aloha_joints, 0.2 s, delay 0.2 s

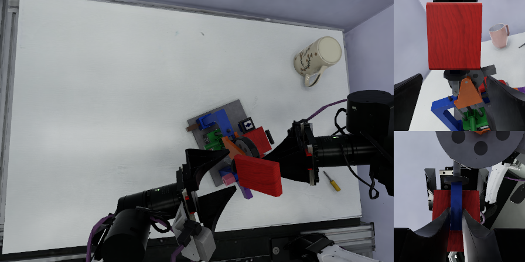R joints 22 98 100 -66 -53 91, 280 -24 309, -5 84 -54, -84 -33 -43, 14. L joints -26 72 32 61 48 9, 266 42 289, 24 -94 25, -84 -33 -43, 82. Camera 297 199 700, 12 -23 -97, -2 -97 23
[-0.451, 1.256, 0.564, 1.069, 0.834, 0.161, 0.99, 0.383, 1.711, 1.747, -1.150, -0.926, 1.594, 0.17]

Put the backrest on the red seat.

[-0.531, 1.296, 0.647, 0.987, 0.755, 0.209, 1.00, 0.380, 1.713, 1.748, -1.149, -0.923, 1.590, 0.00]
